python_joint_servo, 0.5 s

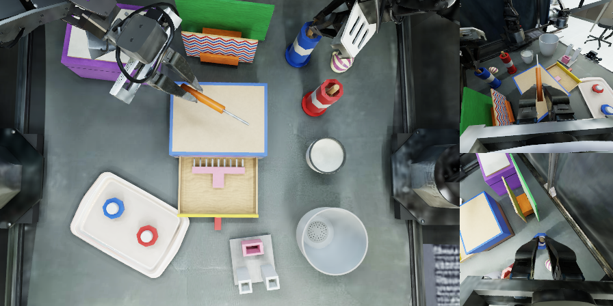R joints -54 -8 37 36 31 -47, 283 -179 146, 25 57 -78, 86 -50 -9, 9. L joints 42 7 24 -69 61 110, 140 42 182, -46 -74 -50, -85 53 0, 12. Camera -5 -1 700, 8 -3 -100, 0 -100 3
right.servo_j([-0.937, -0.141, 0.643, 0.635, 0.543, -0.823])
right.gripper.move(0.009)
left.servo_j([0.739, 0.119, 0.417, -1.211, 1.067, 1.919])
left.gripper.move(0.012)

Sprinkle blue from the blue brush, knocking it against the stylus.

right.servo_j([-0.936, -0.136, 0.668, 0.660, 0.528, -0.852])
right.gripper.move(0.000)
left.gripper.move(0.000)
